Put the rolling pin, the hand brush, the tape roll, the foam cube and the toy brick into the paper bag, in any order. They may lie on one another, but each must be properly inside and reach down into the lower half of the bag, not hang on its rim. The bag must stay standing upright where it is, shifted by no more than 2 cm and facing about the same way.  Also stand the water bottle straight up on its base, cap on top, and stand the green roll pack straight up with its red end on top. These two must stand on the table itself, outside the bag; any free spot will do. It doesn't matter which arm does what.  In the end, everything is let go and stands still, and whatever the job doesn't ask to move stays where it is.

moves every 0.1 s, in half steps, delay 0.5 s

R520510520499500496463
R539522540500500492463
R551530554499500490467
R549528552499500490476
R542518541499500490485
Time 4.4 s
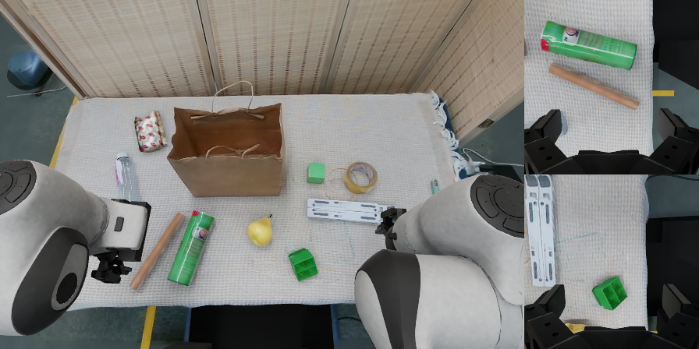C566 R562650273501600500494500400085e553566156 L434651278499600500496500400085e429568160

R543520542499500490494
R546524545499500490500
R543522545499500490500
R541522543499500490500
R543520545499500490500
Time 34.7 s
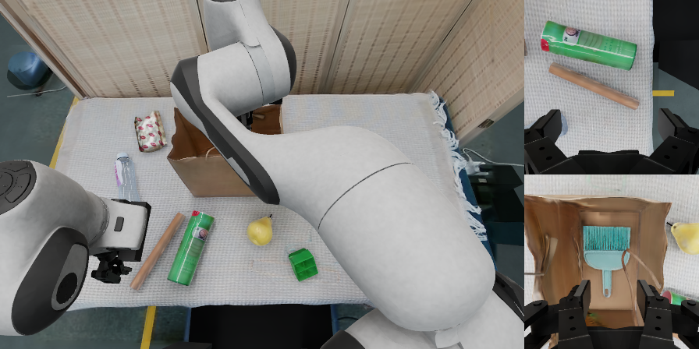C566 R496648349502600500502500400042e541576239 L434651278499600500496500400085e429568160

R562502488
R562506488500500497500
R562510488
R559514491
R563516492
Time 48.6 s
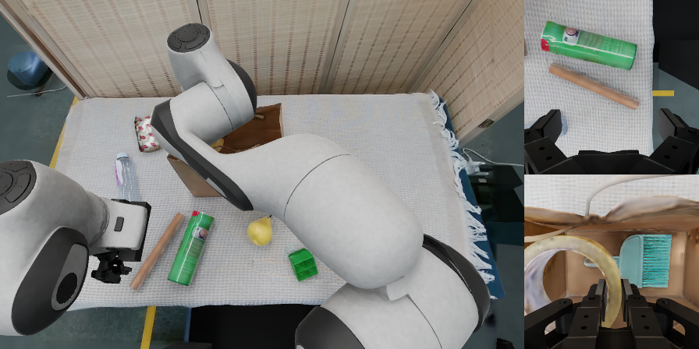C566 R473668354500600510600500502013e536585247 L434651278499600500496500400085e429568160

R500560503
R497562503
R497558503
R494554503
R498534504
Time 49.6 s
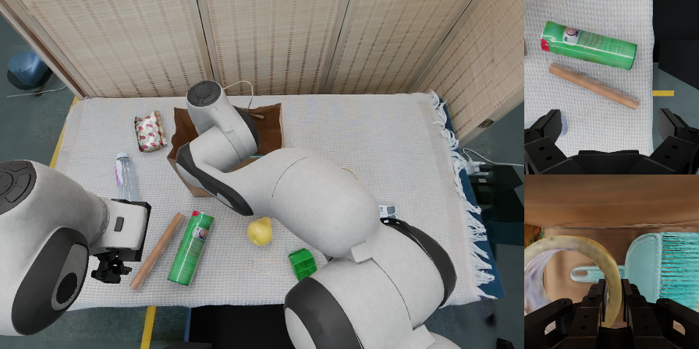C566 R472698354499600510600500502013e534594254 L434651278499600500496500400085e429568160

R497514503
R497516503
R497516503
R498514504
R498508504
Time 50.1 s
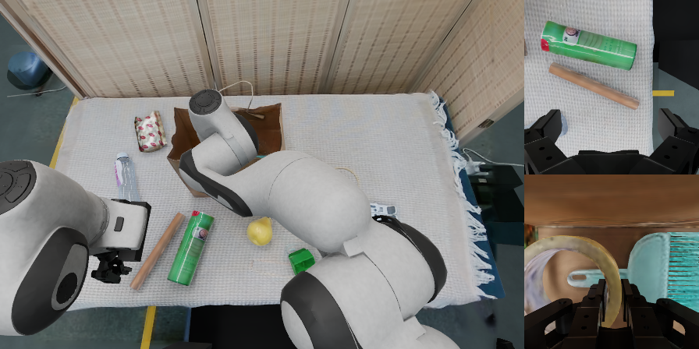C566 R472703354499600510600500502013e533597256 L434651278499600500496500400085e429568160

R500504503501502499519
R499502501501502499519
R499502501501500499518
R500502500500500500510
hold
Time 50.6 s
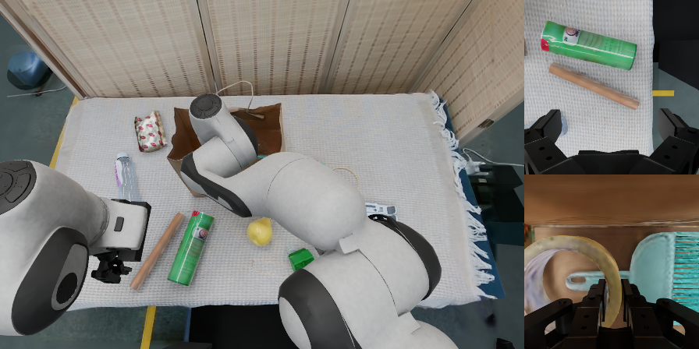C566 R471706354499600510600500502013e532598256 L434651278499600500496500400085e429568160

hold
hold
hold
hold
hold
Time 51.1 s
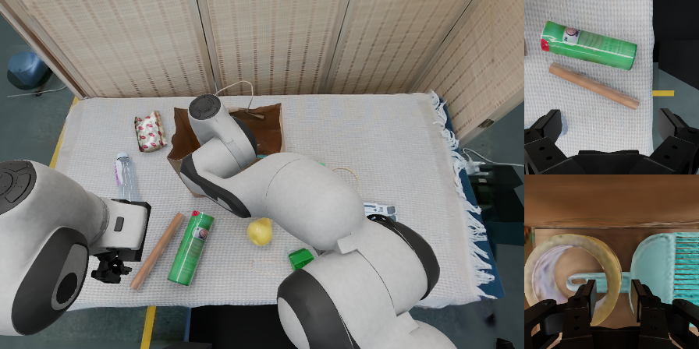C566 R471706355500599511600500502032e532597256 L434651278499600500496500400085e429568160

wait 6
R500470500
R500440500
R500402500
R501392499
R503398500
R503404500
R500402500
R500398500
R501398499
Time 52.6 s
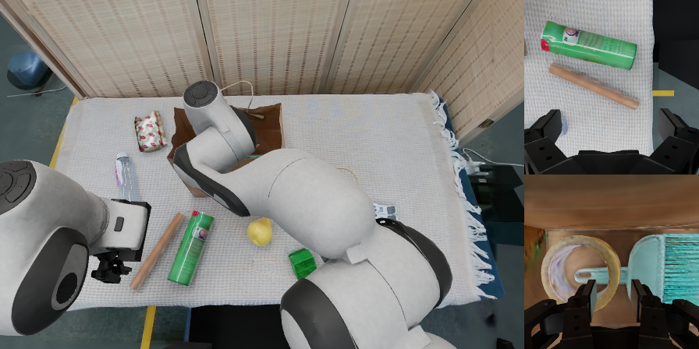C566 R471690355500599511600500502032e533592253 L434651278499600500496500400085e429568160

R503400500
R517408483497498500500
R529416466496496498500
R541450450496496498540
R544478444497494500540
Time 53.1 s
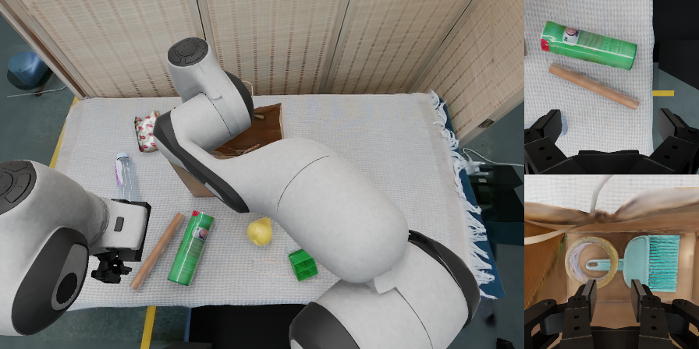C566 R471665355500599511600500502032e535585246 L434651278499600500496500400085e429568160

R541500447496494501540
R541498450496494501540
R541496447497494500533
R540498448497494500524
R540506448497494500516
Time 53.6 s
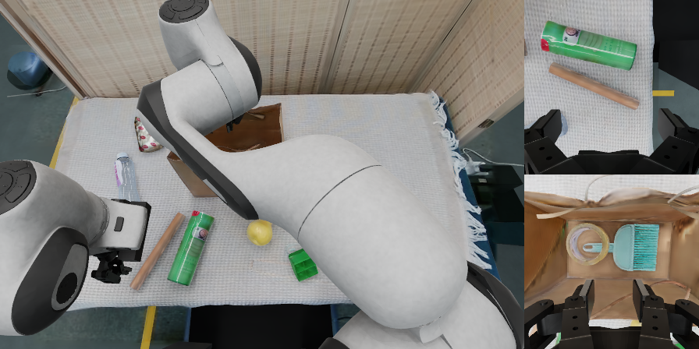C566 R478648345500600507600499505044e539576238 L434651278499600500496500400085e429568160

R541510447494494500507
R540512451497494500500
R538516453497494500500
R537524451497494500500
R537528454496494498500
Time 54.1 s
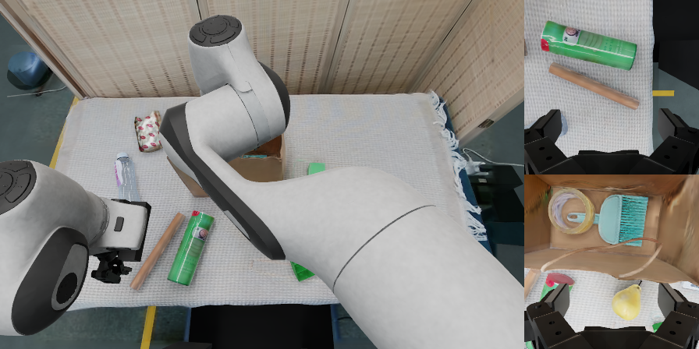C566 R488649332500600503599500511085e544567225 L434651278499600500496500400085e429568160

R536528457497494500500
R534532457497494500500
R533534459497494500500
R532538461496494498500
R533536459496494498500
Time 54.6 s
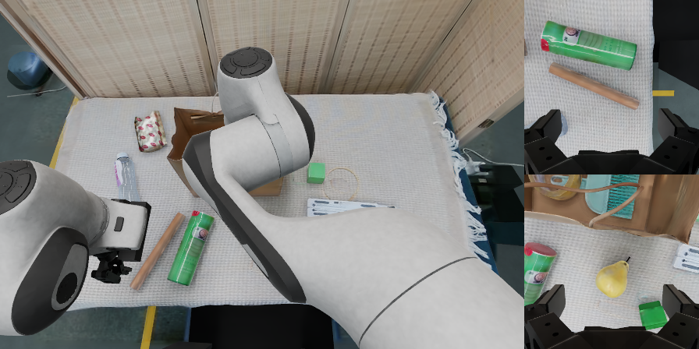C566 R498656319500600498599500517085e547563215 L434651278499600500496500400085e429568160

R533536462
R532536461499494499500
R533538459496492498500
R530538462496494498500
R532538464499496499500
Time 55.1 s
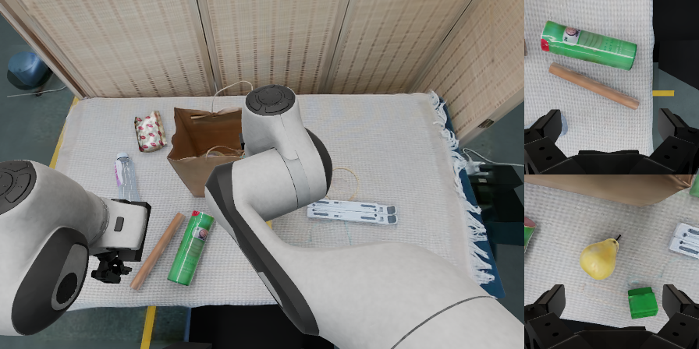C566 R507666308501600493597500523085e548561208 L434651278499600500496500400085e429568160

R532538461499494499500
R532536461497494500500
R533536462497494500500
R532534464496494498500
R529534466497494497500
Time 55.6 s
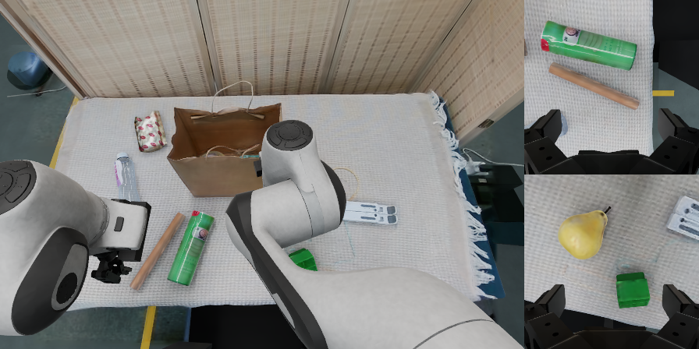C566 R515676298503599489596500527085e549560203 L434651278499600500496500400085e429568160

R518520481
R516514485
R516512485499496499500
R517516483
R512512489
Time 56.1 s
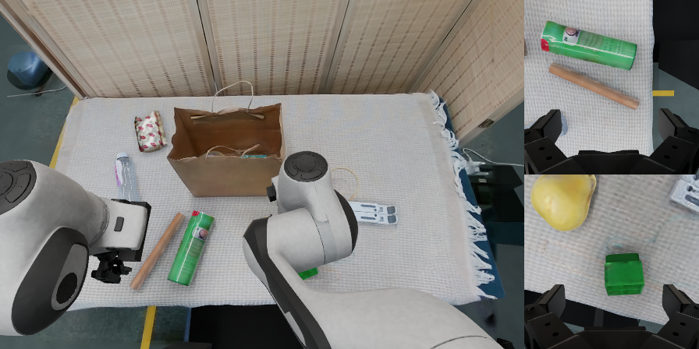C566 R523687287504599485595501533085e549559200 L434651278499600500496500400085e429568160

R510508493
R510506493500498497500
R510506493
R509506492499498499500
R510508493
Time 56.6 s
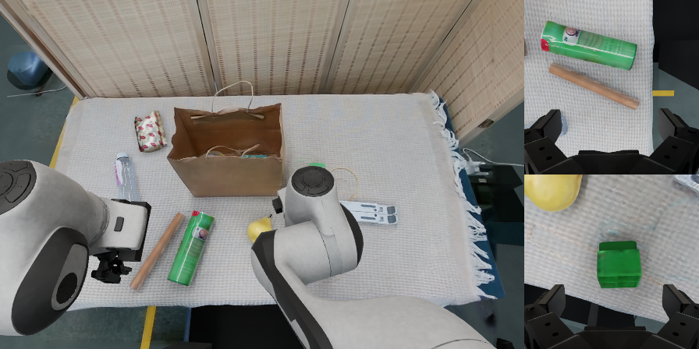C566 R526691283505599484594501534085e550559200 L434651278499600500496500400085e429568160

R507504496
hold
hold
hold
hold
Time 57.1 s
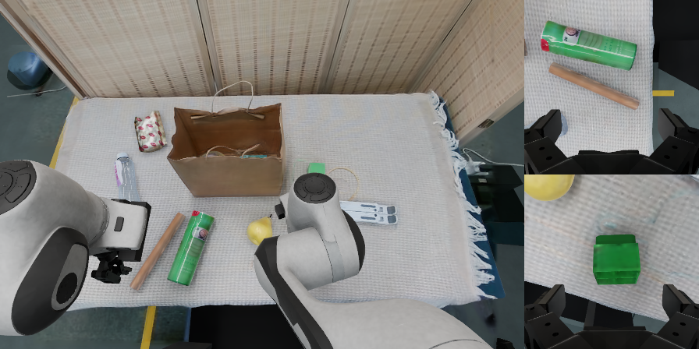C566 R528693280506598483594501535085e550559200 L434651278499600500496500400085e429568160

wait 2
R504520504501496499500
R504542507
R504562504
R504558502
R503544500500498500500
R501526501
R501522501
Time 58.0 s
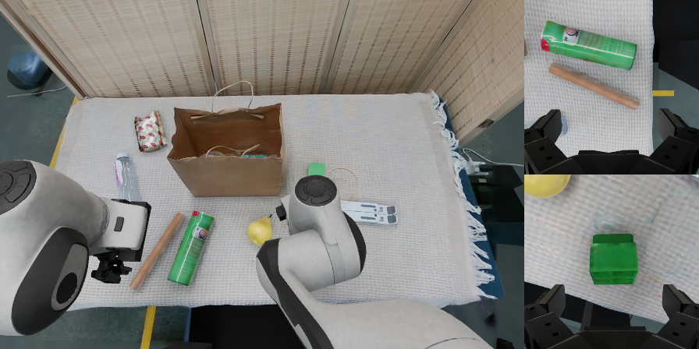C566 R529697281507599484593500537085e550560202 L434651278499600500496500400085e429568160

R503520500
R503524497
R501520499
R503516500
R501514499
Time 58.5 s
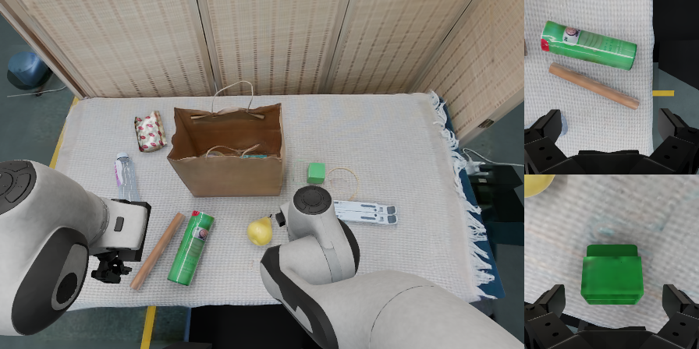C566 R530708281506598484592500538085e550562212 L434651278499600500496500400085e429568160

R501516499
R501518499
R501510501
R501504501500500500460
R501500501500500500460
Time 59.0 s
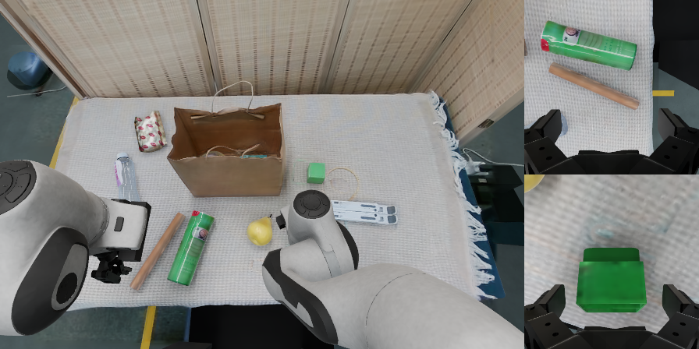C566 R530712280507598484592500538085e550563216 L434651278499600500496500400085e429568160

R501500501500500500460
R500500500500500500460
R500500500500500500460
R501502499500500500460
R500502500500500500460
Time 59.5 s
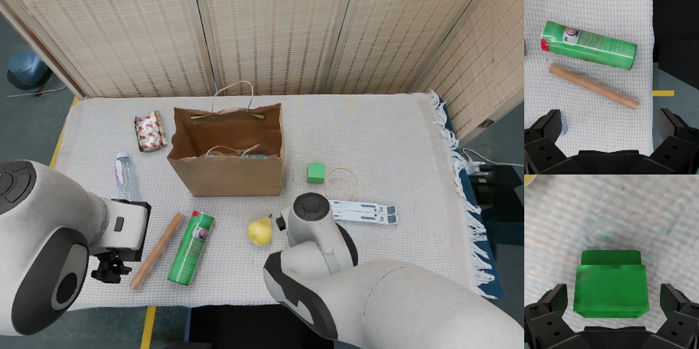C566 R530714280506598484592500538072e550563218 L434651278499600500496500400085e429568160

R500500500500500500460
hold
hold
hold
hold
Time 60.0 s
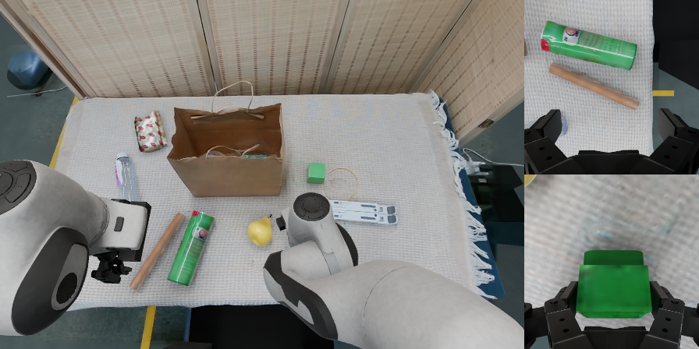C566 R530714280506598484593500538059e550563216 L434651278499600500496500400085e429568160

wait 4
R499470501
R498440504
R491408516503504497490
R484404527506506497490
R479414540506508497490
R479422546506508497490
R476422551507508496490
R476420551506510495490
R477418550506510495490
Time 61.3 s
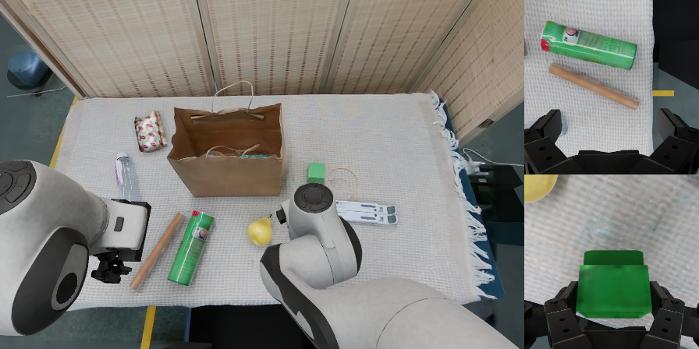C566 R528698284507599487593498536059e550560207 L434651278499600500496500400085e429568160

R477420553506508495490
R476422551507508493490
R477422550507510493490
R477420553506508495490
R479420554506508495490
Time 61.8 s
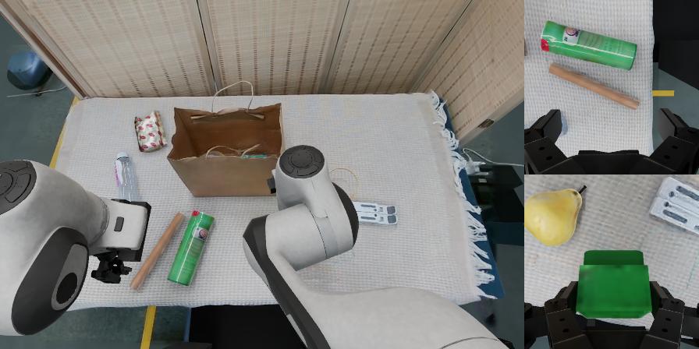C566 R522677297509599493596493528059e549559201 L434651278499600500496500400085e429568160

R474426558506510495490
R471432561507510493490
R468440569507508493490
R466446576507508493490
R470462572505510493490
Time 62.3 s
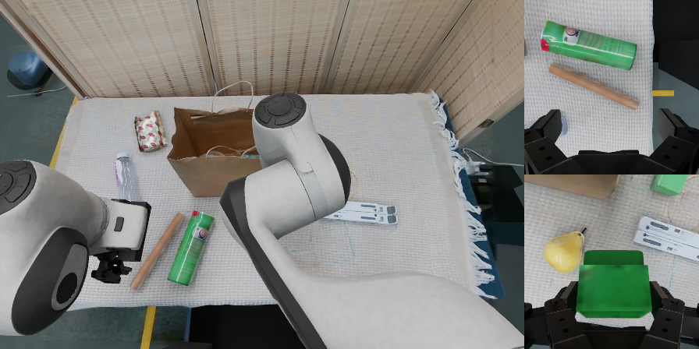C566 R517656311513599500597487520059e548560204 L434651278499600500496500400085e429568160

R472474565505508493490
R474480555506506495490
R473484557506506495490
R476488557503506495490
R477494555503506495490
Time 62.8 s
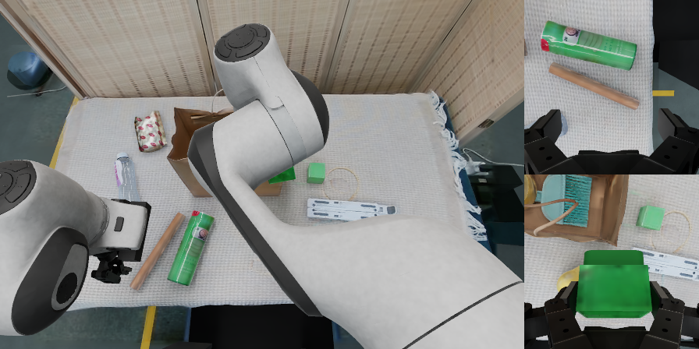C566 R509642329518598505598481511059e547564217 L434651278499600500496500400085e429568160

R485496535
R490494525501504499490
R492496524501504499490
R490500528
R490502522503502497490
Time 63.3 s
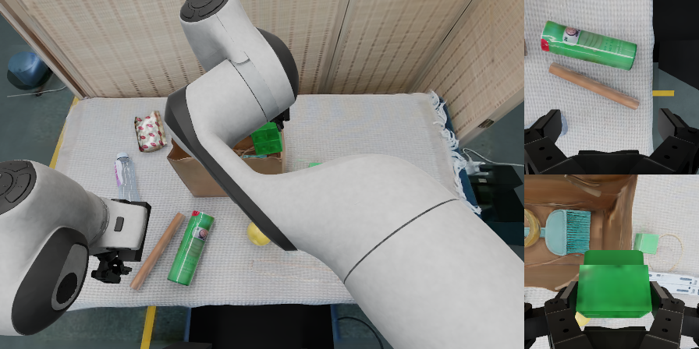C566 R502639344523597509597477506059e543571231 L434651278499600500496500400085e429568160

R493496517
R495494512
R495498512
R495500515501502499490
R495498512
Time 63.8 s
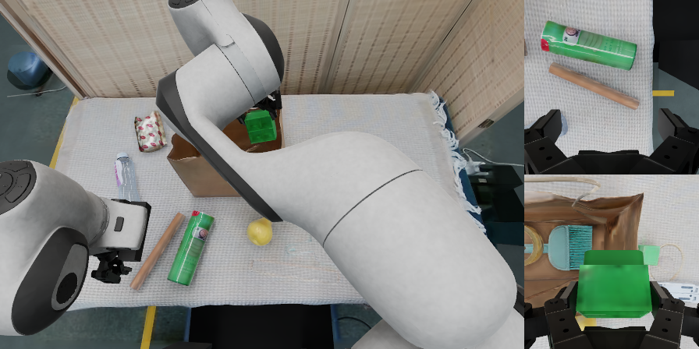C566 R499640351524596510597475503059e541576239 L434651278499600500496500400085e429568160

R497498508
R500496503
R501496501
hold
hold
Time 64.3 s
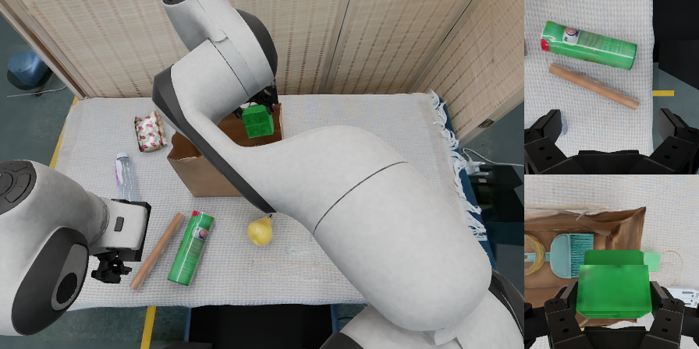C566 R497640354525596511597474502059e539578241 L434651278499600500496500400085e429568160

hold
hold
R503522500
R505544503
R504566504
